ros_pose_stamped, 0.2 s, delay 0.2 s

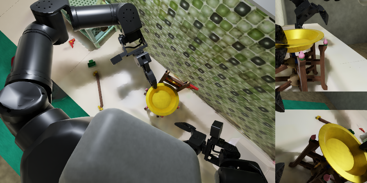R 207 -112 148, -21 79 -57, 79 -21 -58, 92. L 311 65 175, -32 -87 -38, 12 36 -92, 6. Camera 160 37 851, 11 10 -99, 67 -74 0
right_pose: {position: {x: 0.2074, y: -0.1122, z: 0.1481}, orientation: {x: -0.767, y: -0.445, z: -0.120, w: 0.446}}
right_gripper: {position: 0.0924}
left_pose: {position: {x: 0.3106, y: 0.0648, z: 0.1753}, orientation: {x: -0.141, y: -0.819, z: 0.547, w: 0.100}}
left_gripper: {position: 0.0064}

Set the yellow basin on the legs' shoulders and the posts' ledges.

right_pose: {position: {x: 0.2076, y: -0.1124, z: 0.1481}, orientation: {x: -0.767, y: -0.445, z: -0.120, w: 0.446}}
left_pose: {position: {x: 0.3162, y: 0.0653, z: 0.1636}, orientation: {x: -0.142, y: -0.820, z: 0.545, w: 0.100}}
left_gripper: {position: 0.0000}
